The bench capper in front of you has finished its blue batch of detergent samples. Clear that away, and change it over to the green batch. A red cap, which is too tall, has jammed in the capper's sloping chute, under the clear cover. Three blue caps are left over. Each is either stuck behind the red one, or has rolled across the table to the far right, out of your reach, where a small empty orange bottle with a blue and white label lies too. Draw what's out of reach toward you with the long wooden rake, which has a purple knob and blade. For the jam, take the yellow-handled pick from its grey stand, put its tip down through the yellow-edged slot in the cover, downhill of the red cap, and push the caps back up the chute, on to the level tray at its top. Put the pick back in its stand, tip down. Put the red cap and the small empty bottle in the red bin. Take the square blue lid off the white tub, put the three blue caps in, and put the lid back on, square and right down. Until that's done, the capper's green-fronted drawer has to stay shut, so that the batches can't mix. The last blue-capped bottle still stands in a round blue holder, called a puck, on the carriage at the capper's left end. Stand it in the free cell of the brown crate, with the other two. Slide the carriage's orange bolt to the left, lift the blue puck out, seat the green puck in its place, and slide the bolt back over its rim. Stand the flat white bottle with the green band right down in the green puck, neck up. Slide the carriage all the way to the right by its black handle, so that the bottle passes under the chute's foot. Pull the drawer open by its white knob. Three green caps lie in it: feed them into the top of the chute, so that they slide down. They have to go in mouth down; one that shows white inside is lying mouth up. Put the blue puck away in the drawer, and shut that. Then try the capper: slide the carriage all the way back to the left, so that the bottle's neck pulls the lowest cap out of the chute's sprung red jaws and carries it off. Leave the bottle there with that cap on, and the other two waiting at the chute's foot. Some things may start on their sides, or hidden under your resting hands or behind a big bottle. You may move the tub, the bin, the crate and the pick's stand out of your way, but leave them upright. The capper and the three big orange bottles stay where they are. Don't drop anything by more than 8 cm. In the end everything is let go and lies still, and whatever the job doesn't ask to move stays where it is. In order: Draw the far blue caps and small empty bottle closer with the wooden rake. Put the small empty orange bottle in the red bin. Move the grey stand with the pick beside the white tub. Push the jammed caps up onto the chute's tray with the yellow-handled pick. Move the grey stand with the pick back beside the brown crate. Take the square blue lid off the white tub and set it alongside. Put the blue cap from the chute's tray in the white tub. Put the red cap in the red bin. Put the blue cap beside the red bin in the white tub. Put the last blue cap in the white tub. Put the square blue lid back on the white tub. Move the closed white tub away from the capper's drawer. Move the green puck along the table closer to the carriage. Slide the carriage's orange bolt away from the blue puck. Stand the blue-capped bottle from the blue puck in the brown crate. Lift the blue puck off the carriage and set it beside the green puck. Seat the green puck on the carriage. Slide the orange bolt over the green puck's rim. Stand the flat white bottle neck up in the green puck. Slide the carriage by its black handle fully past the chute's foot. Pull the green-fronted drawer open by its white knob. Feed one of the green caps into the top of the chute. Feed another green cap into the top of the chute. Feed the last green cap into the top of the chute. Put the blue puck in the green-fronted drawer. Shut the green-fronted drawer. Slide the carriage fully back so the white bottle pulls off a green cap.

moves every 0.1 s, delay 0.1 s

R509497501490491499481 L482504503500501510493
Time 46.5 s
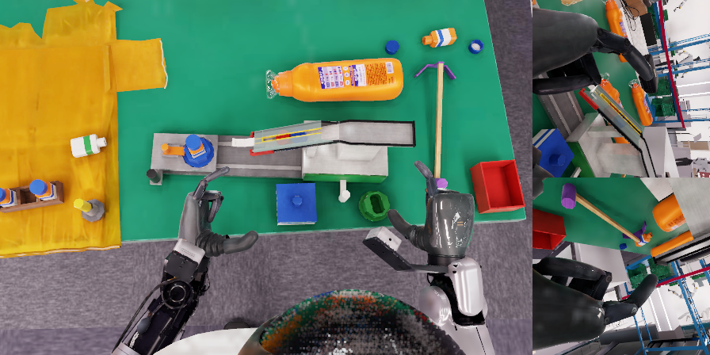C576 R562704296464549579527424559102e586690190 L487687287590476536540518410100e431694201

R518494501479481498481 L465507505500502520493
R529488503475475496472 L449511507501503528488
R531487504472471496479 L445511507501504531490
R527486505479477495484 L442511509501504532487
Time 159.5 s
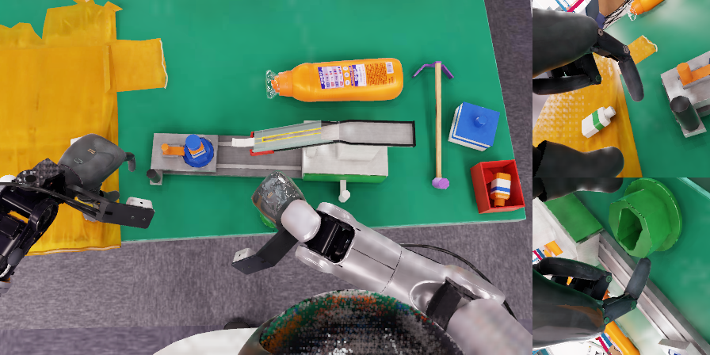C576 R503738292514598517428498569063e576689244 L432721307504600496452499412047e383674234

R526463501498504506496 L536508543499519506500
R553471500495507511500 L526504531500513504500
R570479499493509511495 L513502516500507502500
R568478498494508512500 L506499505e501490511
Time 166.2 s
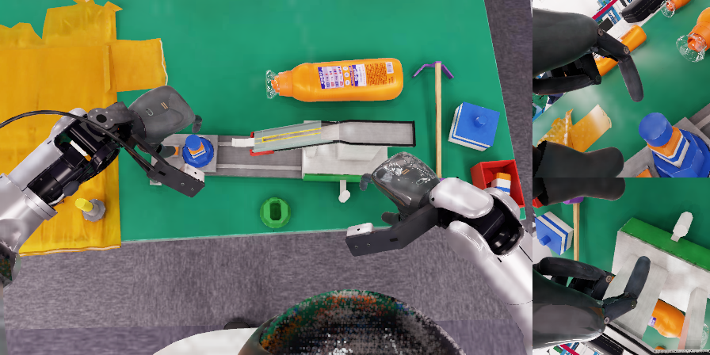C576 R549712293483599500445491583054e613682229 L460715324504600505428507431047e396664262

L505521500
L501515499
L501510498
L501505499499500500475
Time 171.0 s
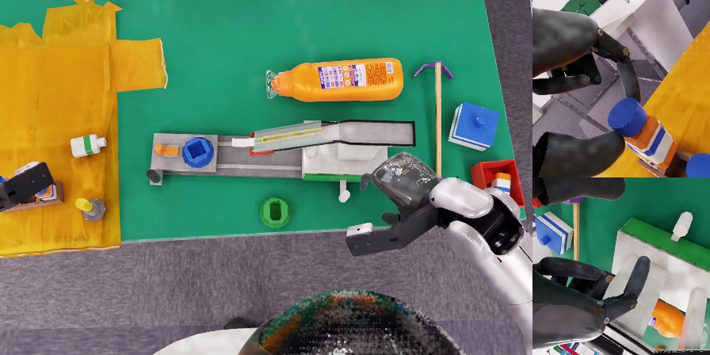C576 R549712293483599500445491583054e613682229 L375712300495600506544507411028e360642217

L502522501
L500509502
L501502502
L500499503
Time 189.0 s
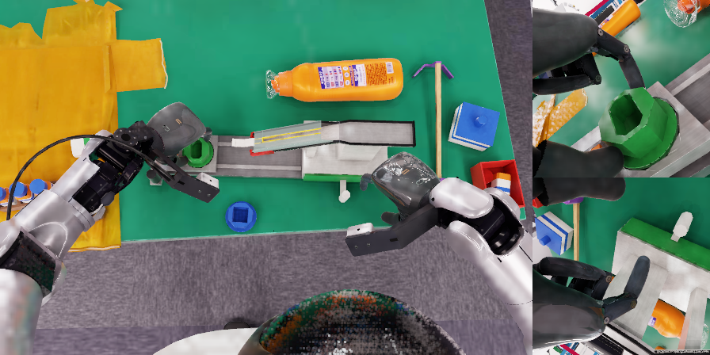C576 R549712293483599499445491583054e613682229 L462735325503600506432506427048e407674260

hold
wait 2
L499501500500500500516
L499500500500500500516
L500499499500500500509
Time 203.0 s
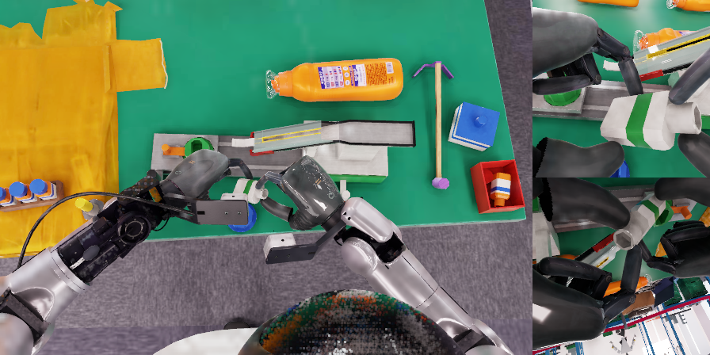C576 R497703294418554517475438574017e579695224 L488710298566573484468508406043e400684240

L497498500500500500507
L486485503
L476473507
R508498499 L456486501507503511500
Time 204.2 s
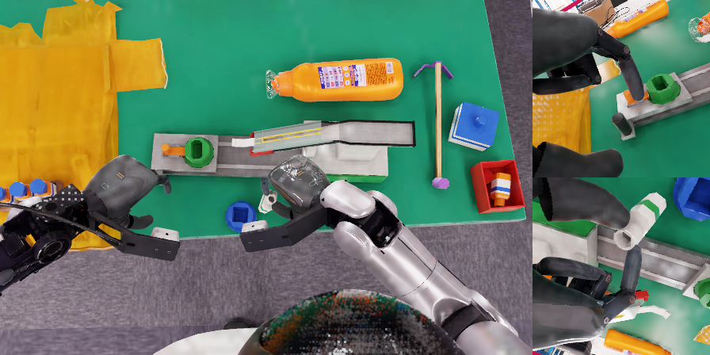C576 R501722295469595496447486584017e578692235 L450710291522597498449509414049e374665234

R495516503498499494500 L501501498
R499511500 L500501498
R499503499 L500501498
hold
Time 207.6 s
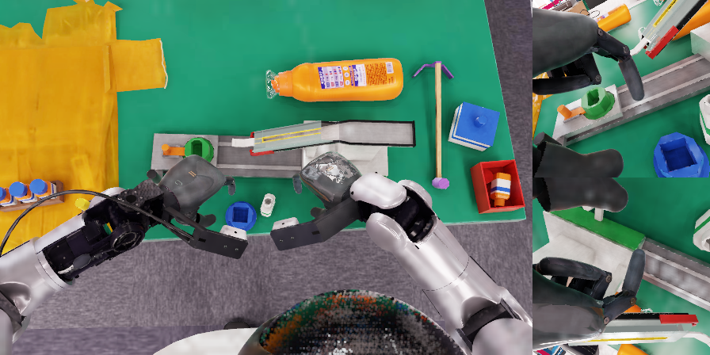C576 R521716294479598494445493583038e590690236 L481718293524597493444508418049e396679245

R570485494501500500507 L540505502500503498500
R556489495501501500506 L519502503
R540492497 L507499502
R519497497 L501498502
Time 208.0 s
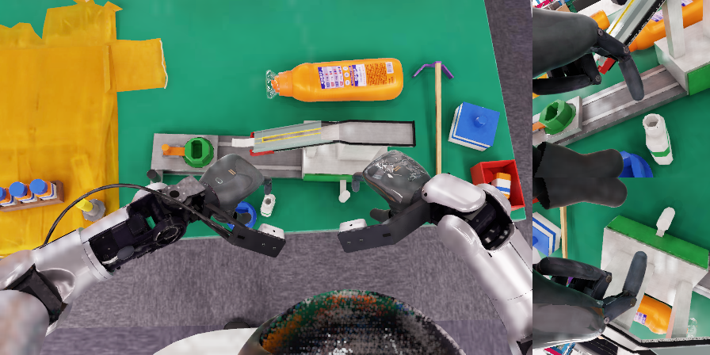C576 R546711293478597496445491583044e609685230 L495721294526596491441508419049e408682250

R506499500 L501498501
hold
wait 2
L509510503500500500490
L517522505500500500490
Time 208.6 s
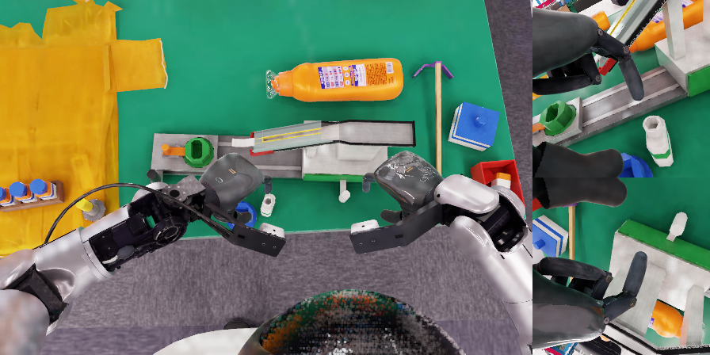C576 R549711292478598496446491584045e612683228 L495721294526596492442509419047e409682250

L513523501
L505519499
L500514499
L500511497
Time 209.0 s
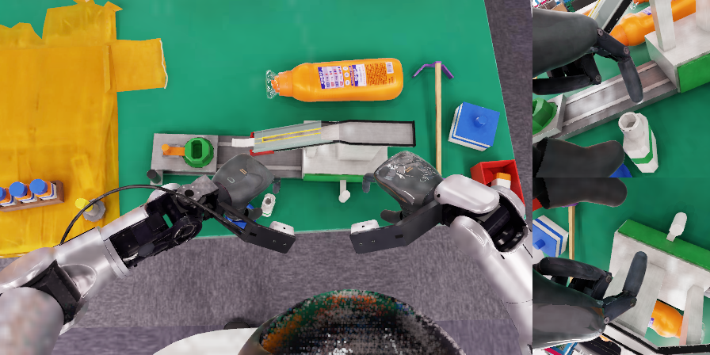C576 R549710292478597496446491584045e612683228 L499729296526596492441509419040e414683251

L500506498499500500474
L500503498499500500474
L500502498500500500493
L500502498
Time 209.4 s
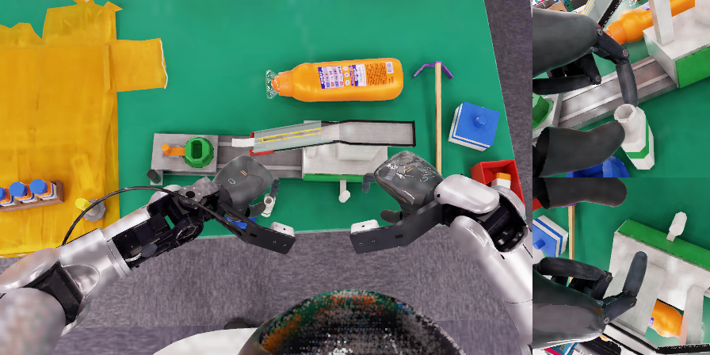C576 R549710292478597496446491584045e612683228 L500730296526596492442509419016e415684250

L500502498
L500502498
L499502498
L499502499
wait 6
L499498500502498498500
L498494500504496496500
L498488501503497497500
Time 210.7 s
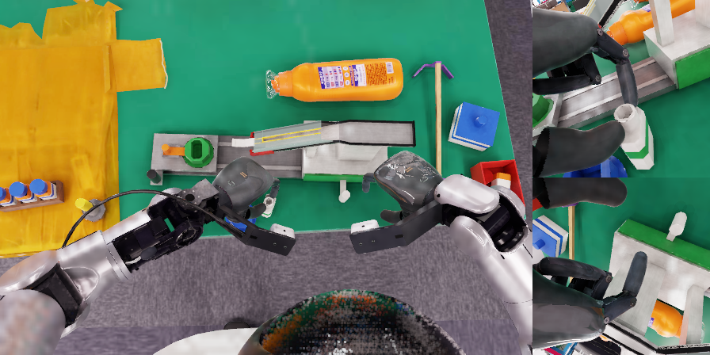C576 R549710292478597496446491584045e612683228 L500730295528596494443512419016e414684249

L499482502
L490472511501494499500
L480464521501489499500
L465473532501488499500
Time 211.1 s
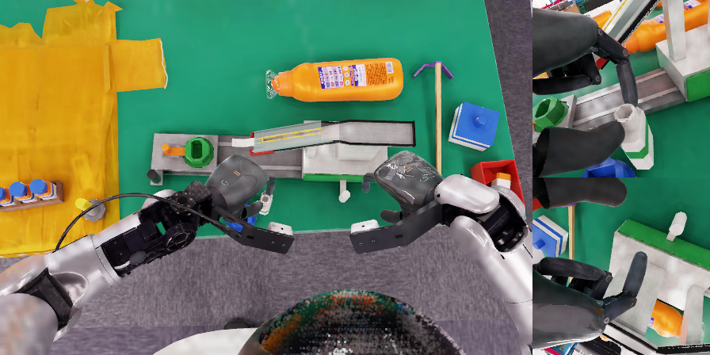C576 R549710292478597496446491584045e612683228 L497722297530595497449513415016e410684248

L456484539501488499500
L450488543501487500500
L452487543502487500500
L451487544502487500500
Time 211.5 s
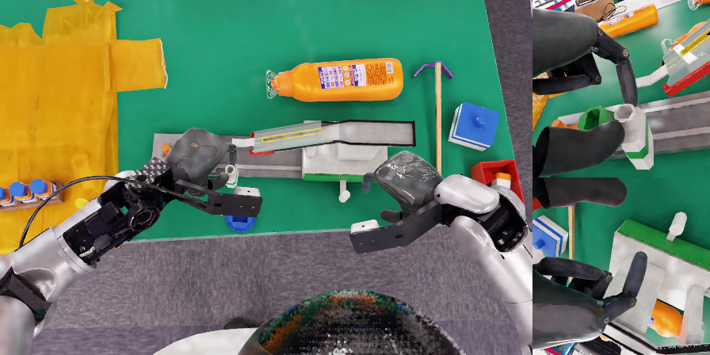C576 R549710292478597496446491584045e612683228 L479717310530595502465513407016e402680248

L451487543501487500500
L468496529501491500500
L487505514502496500500
L498504505
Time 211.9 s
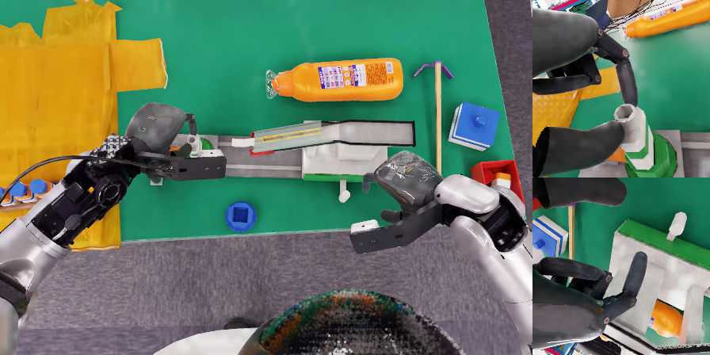C576 R549710292478597496446491584045e612683228 L462715323529596507479513403016e396677249

hold
L501497502
L501497502
L501497502
L501497502
L500498501
L500498501
hold
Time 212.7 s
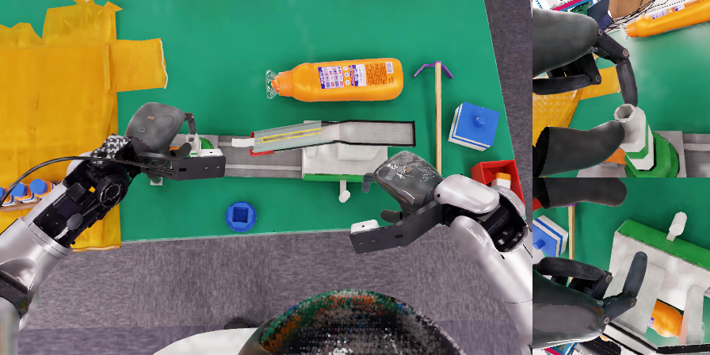C576 R549710292478597496446491584045e612683228 L462716323529595508479514403016e397677249

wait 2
L500501500
L500503500
L500505500500501500500
L500505499
L500505499
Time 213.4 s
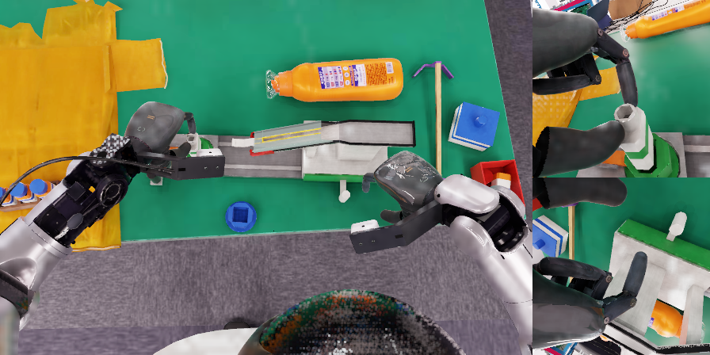C576 R549710292478597496446491584045e612683228 L462717324529595508478515403016e397677249

L501504499
L501505498
L501506498
L501507498
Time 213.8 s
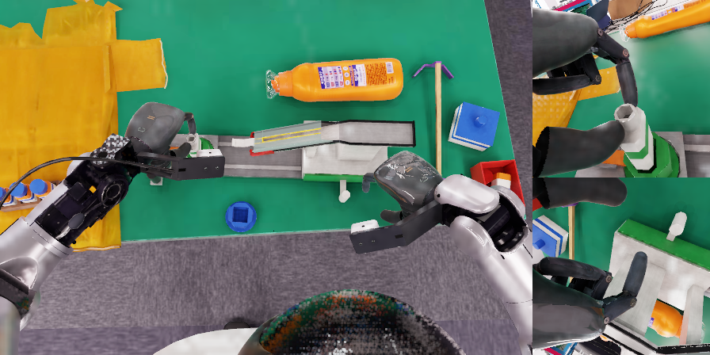C576 R549710292478597496446491584045e612683228 L462718324529595509478515404016e397677249

L501507498
L500507498
L500507498
L501508498
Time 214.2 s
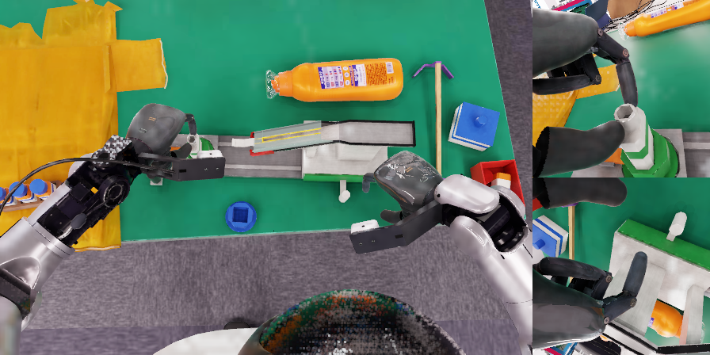C576 R549710292478597496446491584045e612683228 L462719324529595508478515404016e398678249

L500508498
L500507498
L500507498
L500508498
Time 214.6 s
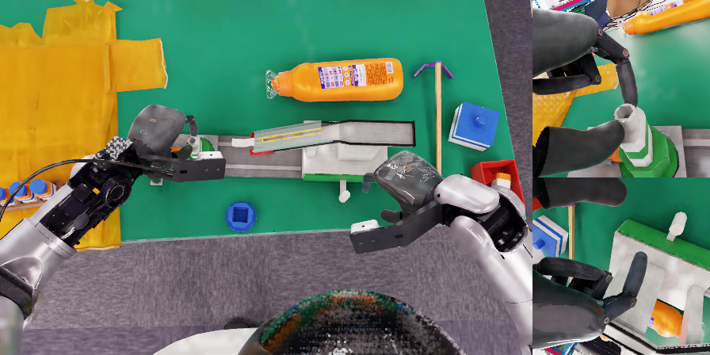C576 R549710292478597496446491584045e612683228 L462721324529595508478515404016e398678249

L500508499
L500507499
L500506499
L500504498
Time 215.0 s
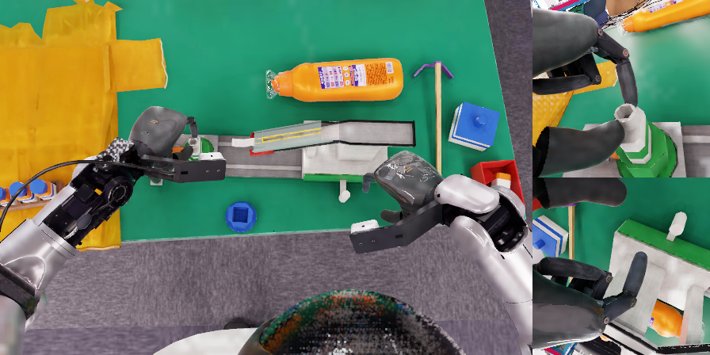C576 R549710292478597496446491584045e612683228 L462723324529595508478515404016e399679249

L500503498
L500502498
L500502499
L500502499
L500502499
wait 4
L500500499500500500516
L500499499500500500516
L499497499500500500511
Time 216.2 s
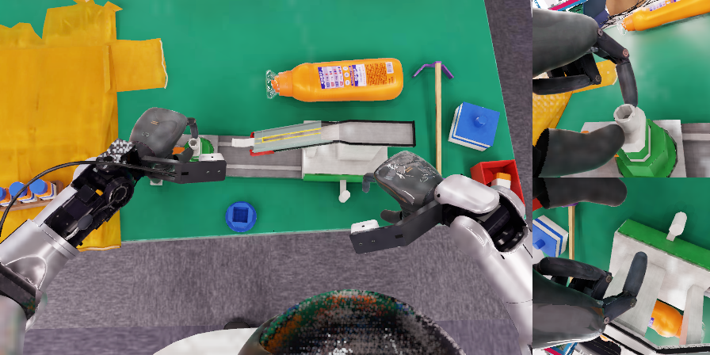C576 R549710292478597496446491584045e612683228 L462724324529595508478515404021e399679249

L498495500500500500507
L498487500
L498479501
L471485500499494494509
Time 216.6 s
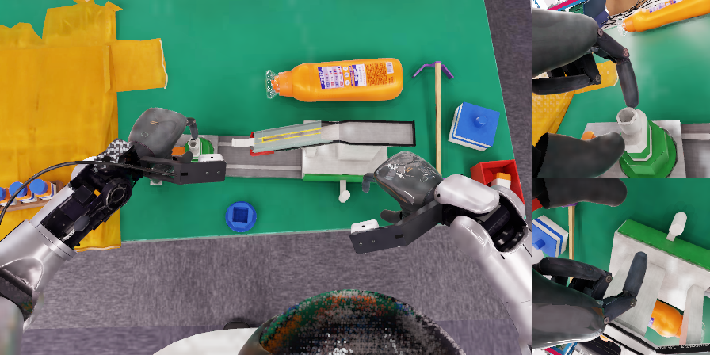C576 R549710292478597496446491584045e612683228 L462721323529595507478514403028e397678247

L443495498497489488509
L437512477494487488511
L450518459494488488509
L467518459495492491508
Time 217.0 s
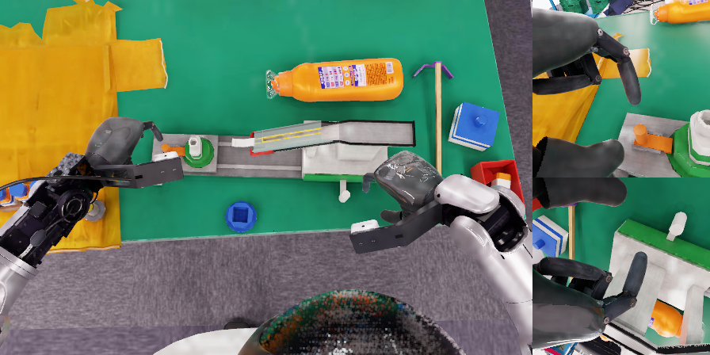C576 R549710292478597496446491584045e612683228 L444720317544589509495513401038e386677237

L476515469496494494506
L489506484498497497500
L495502495
L499497501
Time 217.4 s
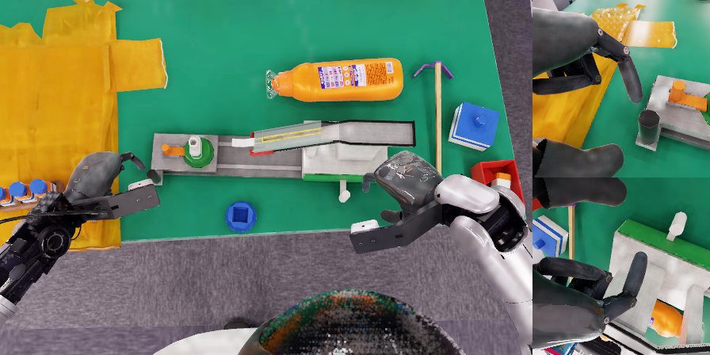C576 R549710292478597496446491584045e612683228 L436725306550586508502508400043e381676225

L499498501
L499498501
L499498501
hold
hold
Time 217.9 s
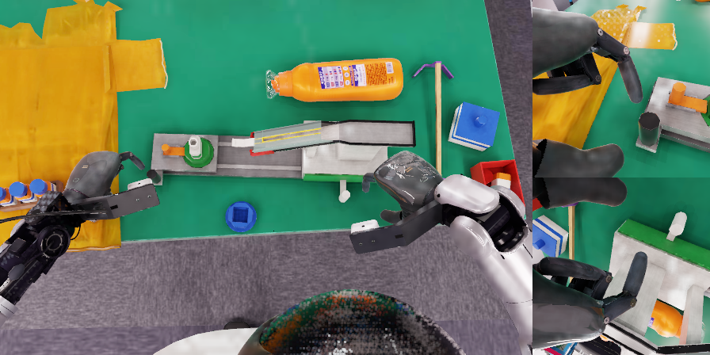C576 R549710292478597496446491584045e612683228 L436724306550586508502508400043e381676225

hold
hold
L508507506500500500491
L517514513500500500491
L516516509
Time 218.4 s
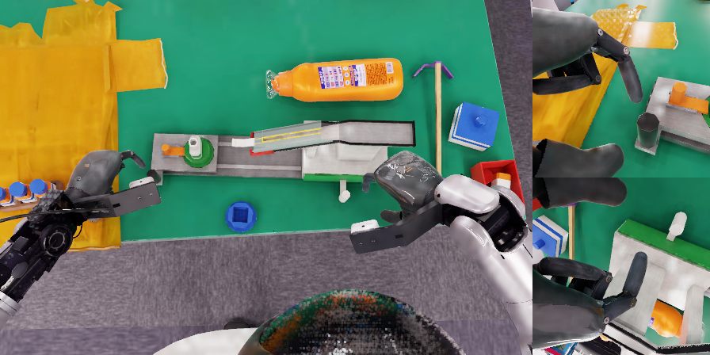C576 R549710292478597496446491584045e612683228 L438727308549587509503508400041e382677226

L509515504
L503512501
L504508500
L502504501501500500474
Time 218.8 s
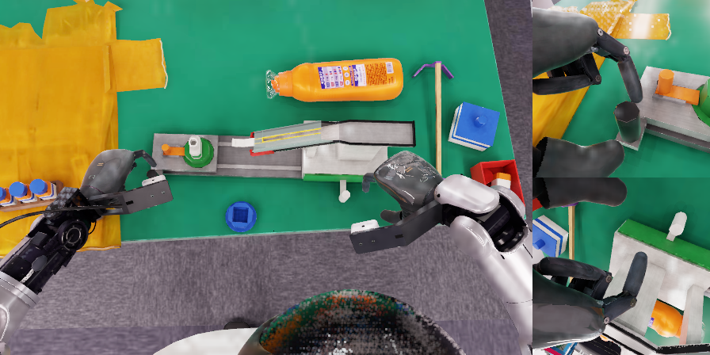C576 R549710292478597496446491584045e612683228 L440732309550586508503508400039e387680229

L502501501501500500474
L502500500500500500493
hold
hold
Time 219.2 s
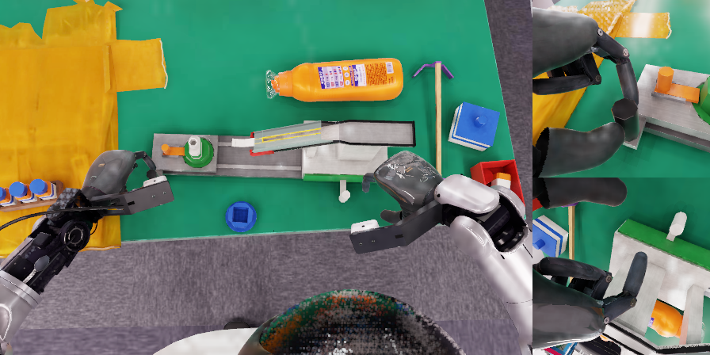C576 R549710292478597496446491584045e612683228 L441733310549587509503509400018e387680229

hold
L501499501500501499506
L501499501
L502499500
L501499500
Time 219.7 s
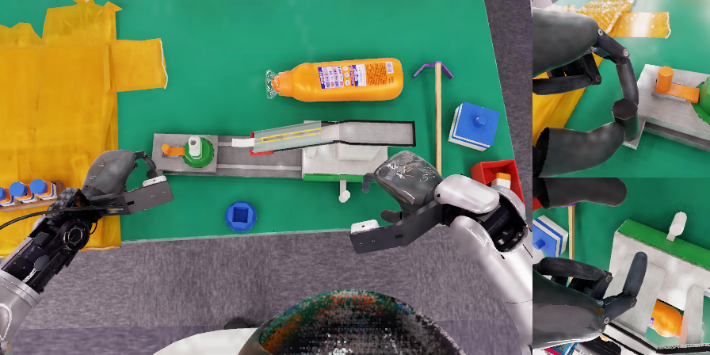C576 R549710292478597496446491584045e612683228 L441733310550586508503508400018e388681229

L501499501
L501499501
L513499500
L524499499
L533499498
L536499498
